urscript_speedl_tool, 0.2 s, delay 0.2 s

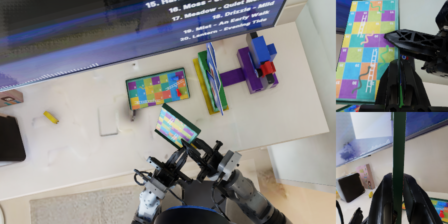R -35 668 62, -69 -36 63, 57 26 78, 11. L -42 706 41, 55 -53 65, 80 9 -60, 2. Camera 850, -11 98 18, 99 12 0

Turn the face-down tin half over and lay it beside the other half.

speedl(in_tool([-0.002, 0.001, -0.001, 0.00, 0.00, 0.00]), a=5) # right
rq_move(158) # right
speedl(in_tool([0.007, 0.004, 0.006, -0.03, 0.05, -0.02]), a=5) # left
rq_move(255) # left
